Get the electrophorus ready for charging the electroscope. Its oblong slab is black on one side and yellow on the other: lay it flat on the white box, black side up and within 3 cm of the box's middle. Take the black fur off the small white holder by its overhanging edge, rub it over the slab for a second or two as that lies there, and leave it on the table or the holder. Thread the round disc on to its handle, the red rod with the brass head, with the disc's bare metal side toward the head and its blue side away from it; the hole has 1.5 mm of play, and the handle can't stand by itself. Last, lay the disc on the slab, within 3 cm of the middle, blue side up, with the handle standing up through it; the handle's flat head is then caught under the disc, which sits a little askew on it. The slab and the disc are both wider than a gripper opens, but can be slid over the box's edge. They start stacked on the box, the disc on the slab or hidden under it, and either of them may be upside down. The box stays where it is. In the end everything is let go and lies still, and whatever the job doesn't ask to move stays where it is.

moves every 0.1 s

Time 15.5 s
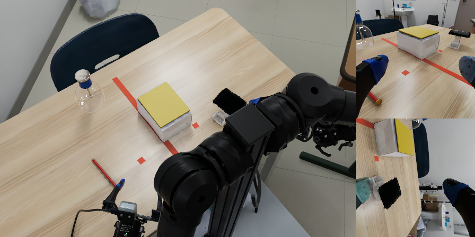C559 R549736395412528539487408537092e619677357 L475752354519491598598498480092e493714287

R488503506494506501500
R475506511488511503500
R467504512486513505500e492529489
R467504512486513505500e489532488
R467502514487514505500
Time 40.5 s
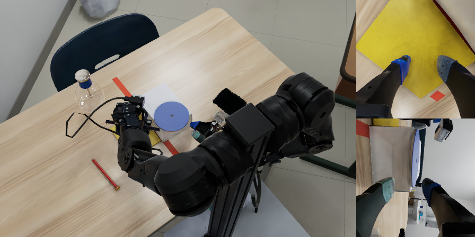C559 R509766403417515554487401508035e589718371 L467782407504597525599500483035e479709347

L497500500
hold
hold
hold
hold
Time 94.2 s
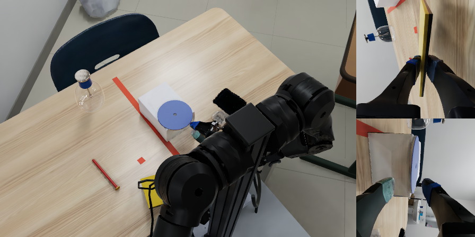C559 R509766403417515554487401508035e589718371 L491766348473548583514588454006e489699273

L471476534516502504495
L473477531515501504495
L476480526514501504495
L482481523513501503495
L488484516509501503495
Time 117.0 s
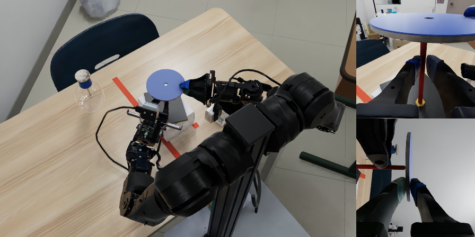C559 R500728415401501511499400500004e595712381 L491739418532490594595500468007e479719322

R497501501
R498502501
R499504500
R500507500
R500508499
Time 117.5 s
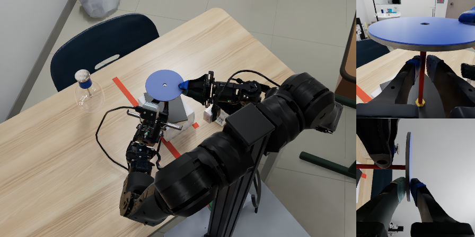C559 R499730415401501512499400500004e594712381 L491739418532490594595500468007e479719322

R500505499
R500505499
R500506500
R500506499
R500506499 L500501500
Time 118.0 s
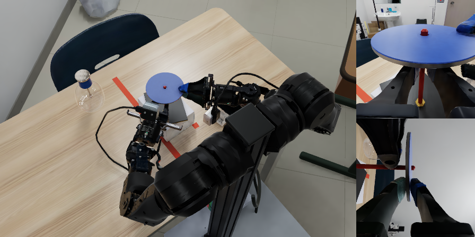C559 R499733415401501512499400500004e593713381 L491740418532490594595500468007e479719322

R500507500 L500502500
R500505500 L500502499
R500502499 L501501500
R500501500
hold
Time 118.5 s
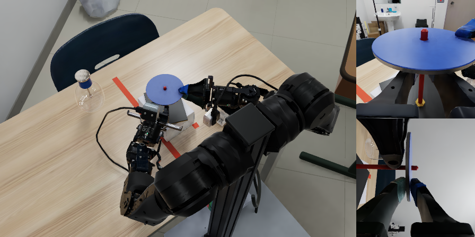C559 R499735415401501512499400500004e592714380 L491740418532490594595500468007e479719323

hold
hold
hold
L500500499500500500522
L499501499500500500522
L499500497500500500516
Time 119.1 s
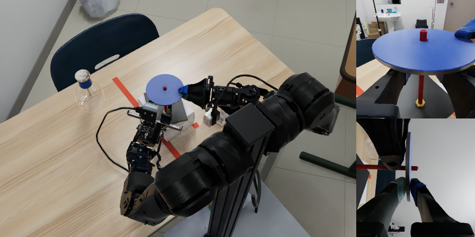C559 R499735415401501512499400500004e592714380 L491740418532490594595500468027e479719322

L498501495
L494500482
L489501469
L487503467
L486502466
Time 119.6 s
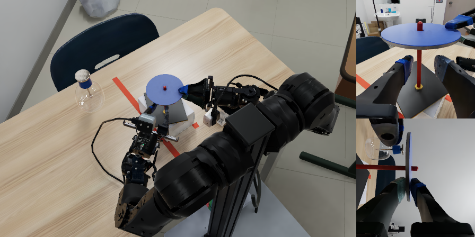C559 R499735415401501512499400500004e592714380 L488740408533490594594501467028e477717314

L487498464
L489500472
R500511500 L496498492495500501500
R500523500 L502493508491500502500
R500531499 L506487515491500503507
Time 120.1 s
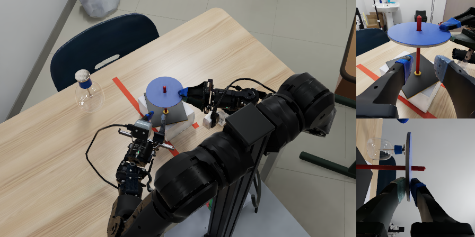C559 R499740415401500511500400499004e590715380 L487740402533500594594499467029e474715307

R500532499 L504487515492500504507
R500519500 L506490523496500502500
R500507500 L509493531
Re498503494 L513494537
Re497504493 L513496533
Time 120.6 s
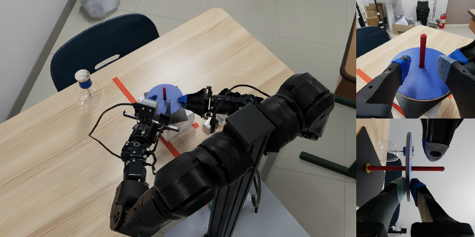C559 R499746415401501510499400499004e586717379 L490737415532506595595500468034e475716314

L511496528
L506497516501501500466
L503498506501501500466
L500500501500500500480
L500501499499500500495
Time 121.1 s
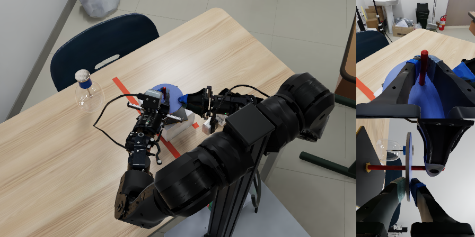C559 R499746415401501511499400500004e586718378 L492737421532505594595500468006e476717320

L500500499500500500495
L500500499500500500495
L500486500
L500474500
L501468499
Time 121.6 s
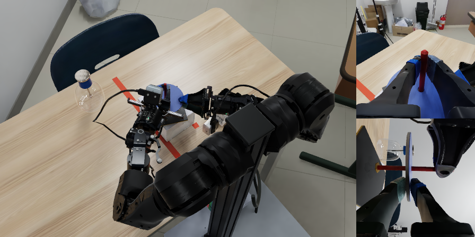C559 R499746415401501511499400500004e586718378 L492733421532507594595500467006e475717319

L501474499
L501480499
Re497503494 L500483499
Re497503493 L500485499
L501487500
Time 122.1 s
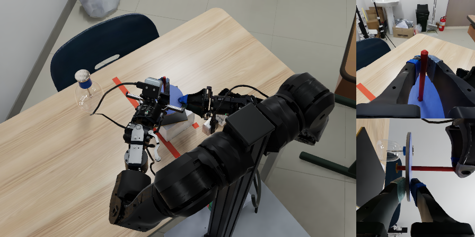C559 R499746414401501511499400500004e585718376 L492724421532506594595500468006e473716318

L502489500
L501489500
L501488499
L501488499
L502492500
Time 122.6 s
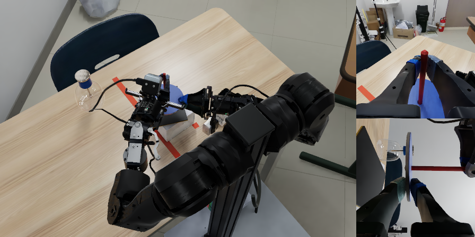C559 R499746415401501511499400500004e585719376 L492720421532506594595500468006e473715318

L501495500
Re498502495 L501497499
Re498502495 L501497499
L501497500
L501497500
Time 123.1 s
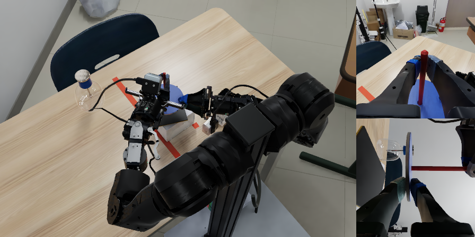C559 R499746415401501511499400500004e584719375 L492719421532506594595500468006e473715318

L501498500
L501498500
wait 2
R500500500500500500528 L501498500
R500500500500500500528 L501497500
R502500499500500499519 L500496500
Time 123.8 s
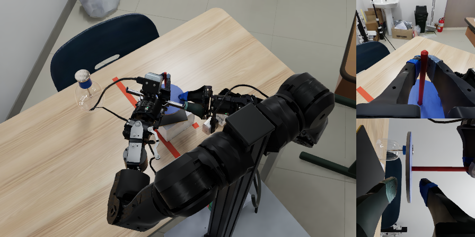C559 R499746415401500511500400500030e585719374 L493719420533506594594500467006e472715318

R504501499 L498496500
R517501493499507497500 L497496500
R529503486499514493500 L497496501
R521503486499508495500 L497497501
R521501491499505497500 L489498494500497500495
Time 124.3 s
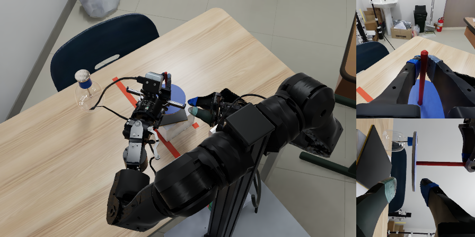C559 R507746411403506525495400502031e593716366 L493718420534506594594500466006e472715317

R530503495499508497500 L481498487501495500495
R537509491498509495500 L475500483500494501495
R524506493499505496500 L483502488499496500495
R524504495499505497500 L483501488500496500495
R531505494499507497500 L481499485501495500495
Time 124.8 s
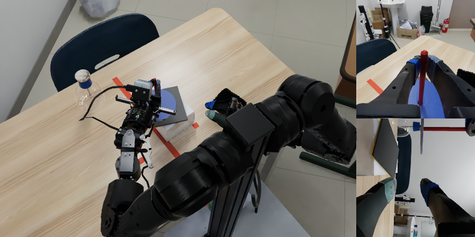C559 R521748409408511537490401505031e601711359 L485717414528506596596499472006e470712310

R538509491498508495500e513484477 L477500481500494501495
R524505495498505497500e506491482 L484502487499495501495
R523508499499506497500 L484502487500495501495
R529512502499508497500 L481500485501495500495
R535518501497509495500 L476500482500494500495
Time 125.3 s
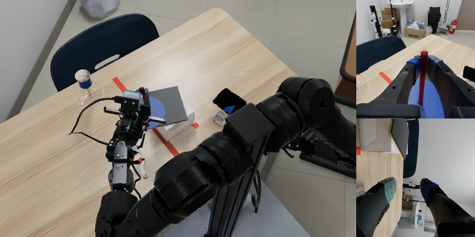C559 R536752407414517548486401509031e604706352 L477717406520505598598499480006e469709302

R523513501498506496500 L483501487499496501496
R519516507498506497500 L485501487500496501495
R521522513498508497500e490509495 L481500485500495500495
R523525515498508496500e487511496 L478501483500495500495
R516517511499506497500 L484501487500496501495
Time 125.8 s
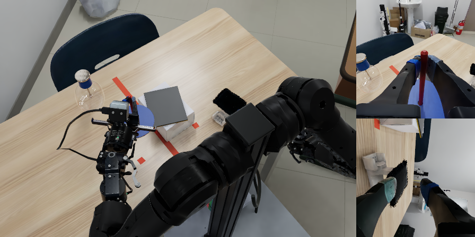C559 R546761412422523558482403515031e602708350 L469717399514505599599499486006e468705295

R513514509499505497505 L486502489499496501495
R512514509499505498505 L487501490499496501495
R511514508499504498500 L487499491500497501495
R509511507499504498500e490508498 L490499492
R508509506499503499500e490507496 L491500493500498501495
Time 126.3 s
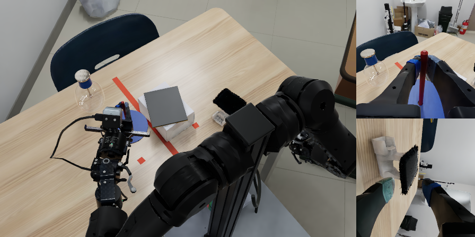C559 R551766416427526563480403517035e599710350 L465717395511506599599500489006e467702292

R507507505 L491501495500497501495e503500496
R506507504499502499500 L492501495e503501496
R505506503 L493501496
R504506503499502499500 L493502496500498500496
R505506504e493505498 L492501496
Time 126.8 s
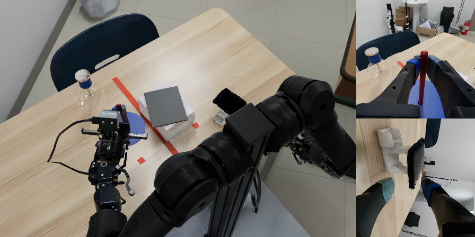C559 R554769418429527565480404519035e597712351 L463717393510506599600499490006e468701291

R503504502500501499500e492505497 L493501497
R502503501 L494501498
R501502500 L495501499
L496500499
L496500499
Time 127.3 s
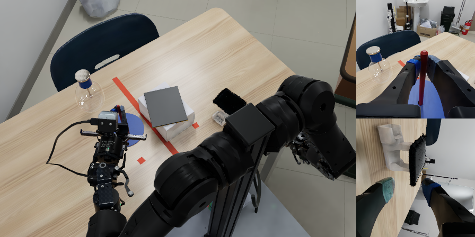C559 R555770418430527566480404519035e595713350 L462718393509506599600499491006e468701290

L496500499
L497500500
L497500500
hold
hold
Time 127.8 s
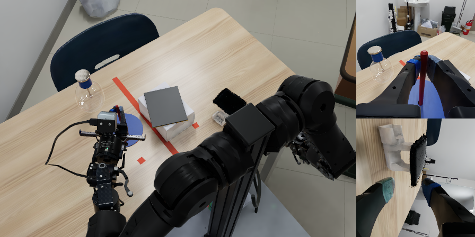C559 R555770418430528566480404519035e595713351 L461718393509506599600500491006e468701290

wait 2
R492500508
R484500516
R479499521
R478500519
R487500511500500500465
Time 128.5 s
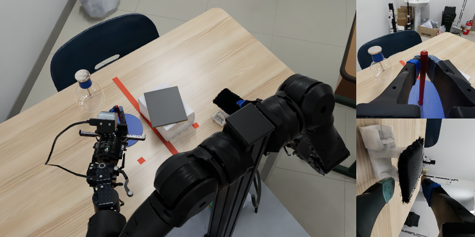C559 R547770426430528566480404519028e592716355 L461718393509506599600500491006e468701290

R495500503500500500465
R499501498500500500480
R499501498
R500501498
R500502499
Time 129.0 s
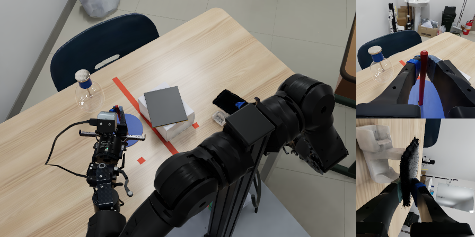C559 R547770427430527566480404518004e592716355 L461718393509506599600500491006e468701290

R500486499
R500471499
R493457499500497498497
R488452500499495497497
R475466497500494498497e515489502
